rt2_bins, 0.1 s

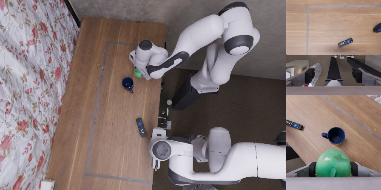R 466 -217 201, 12 11 -99, 68 -73 0, 65. L 330 256 311, 1 0 -100, 0 -100 0, 78. Camera 402 221 1252, 2 -25 -97, -100 -9 0

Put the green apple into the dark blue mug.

0 135 133 127 129 127 132 56 128 128 128 128 128 128 1
